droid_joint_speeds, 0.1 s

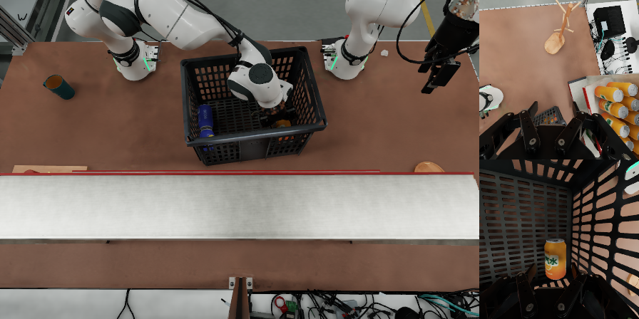R joints 48 44 15 -84 -1 144 -130, 365 176 111, -2 32 -95, -13 94 32, 81. L joints -21 -33 8 -125 12 103 -90, 430 487 484, 24 7 -97, 94 -28 21, 80. Camera 830 11 1019, -32 -1 -95, 0 100 -1

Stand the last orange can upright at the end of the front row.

[0.03, 0.17, -0.01, 0.10, -0.03, 0.07, 0.02, 0.10, 0.00, 0.02, 0.00, 0.01, -0.01, 0.04, 0.00, 0.09]
